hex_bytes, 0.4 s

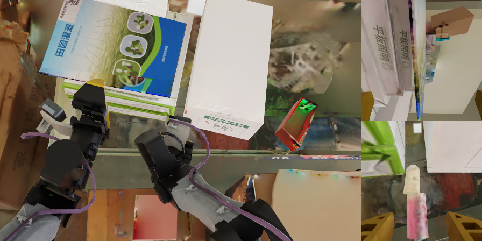R 76 838 286, 17 68 71, 98 -2 -22, 46. L -96 639 307, 20 4 98, 2 -100 4, 93. Camera 856, 10 92 38, 99 -11 0

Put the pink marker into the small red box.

8007FF8038008077F48558018077FF7F0800800004
